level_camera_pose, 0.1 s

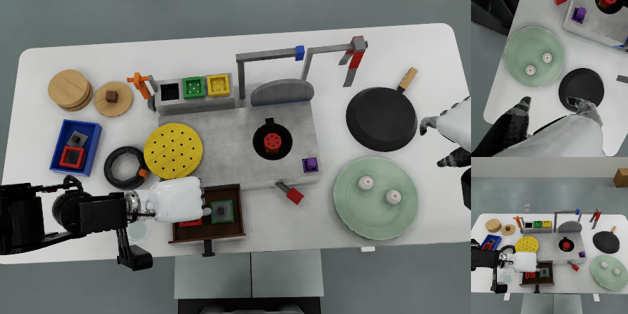R 314 650 218, -17 99 2, -40 -9 91, 50, tips 0 115 196, 2 182 210, -15 120 159, -37 126 155, -58 132 150. L -129 797 132, 3 100 3, 99 -4 13, 57, tips 4 93 199, 6 180 212, 18 115 159, 40 119 155, 62 123 151. Camera 861, -4 95 30, 100 4 0
R578663304483599502460491591050t500500500i500500500m500500500r500500500l500500500 L468699283503600503599496513057t500500500i500500500m500500500r500500500l500500500

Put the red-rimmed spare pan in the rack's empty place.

R578663304483599502460491591054t500501500i500499500 L467704283503600502599497512063
